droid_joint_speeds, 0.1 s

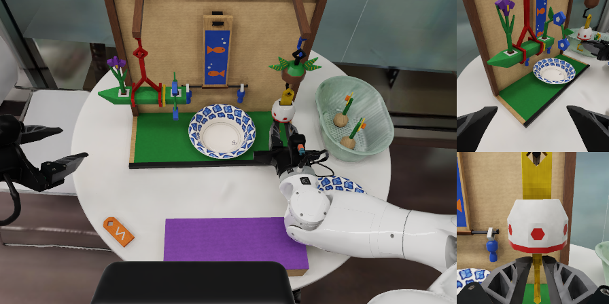R joints -37 -35 -9 -101 58 -32 -56, 531 -203 142, 100 0 0, 0 -100 1, 8. L joints -1 14 15 -123 -71 15 -19, 401 232 254, 63 -61 -47, -69 -72 0, 68. Camera 3 -3 847, 53 -8 -84, -6 -100 6

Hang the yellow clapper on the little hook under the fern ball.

[0.03, -0.05, 0.02, 0.07, 0.06, 0.02, 0.05, 1.00, 0.00, 0.00, 0.00, 0.00, 0.00, 0.00, 0.00, 0.03]
